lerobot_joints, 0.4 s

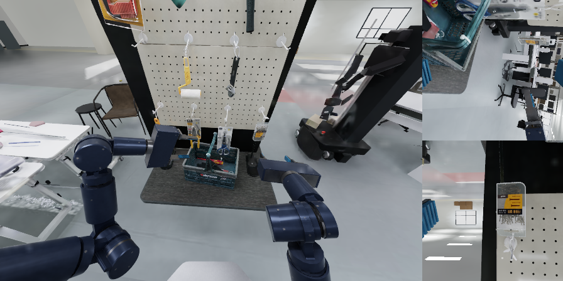R joints 102 -128 49 114 -62 -82 18, 527 -260 321, 91 -14 -40, 15 99 0, 92. L joints -115 -115 115 -122 -18 98 -69, 561 83 338, 46 -76 -45, 19 -41 89, 92. Torso joints 546. Base. Head 0 40. Camera 147 -1 727, 77 0 -64, 0 -100 1
{"right_j1.pos": 101.7, "right_j2.pos": -127.9, "right_j3.pos": 49.1, "right_j4.pos": 113.9, "right_j5.pos": -62.4, "right_j6.pos": -82.2, "right_j7.pos": 17.9, "right_grip.pos": 100, "left_j1.pos": -115.2, "left_j2.pos": -114.8, "left_j3.pos": 114.5, "left_j4.pos": -122.4, "left_j5.pos": -17.9, "left_j6.pos": 98.1, "left_j7.pos": -68.8, "left_grip.pos": 100, "t1.pos": 545.8, "forward.pos": 0.0, "left.pos": 0.0, "turn_left.pos": 0.0, "pan.pos": 0.0, "tilt.pos": 40.0}

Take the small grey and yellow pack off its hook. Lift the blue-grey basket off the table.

{"right_j1.pos": 101.7, "right_j2.pos": -127.9, "right_j3.pos": 49.0, "right_j4.pos": 113.9, "right_j5.pos": -62.4, "right_j6.pos": -82.2, "right_j7.pos": 17.9, "right_grip.pos": 99, "left_j1.pos": -115.2, "left_j2.pos": -114.8, "left_j3.pos": 114.5, "left_j4.pos": -122.4, "left_j5.pos": -17.9, "left_j6.pos": 98.1, "left_j7.pos": -68.8, "left_grip.pos": 100, "t1.pos": 545.8, "forward.pos": 20.5, "left.pos": 1.9, "turn_left.pos": 0.3, "pan.pos": 0.0, "tilt.pos": 39.9}
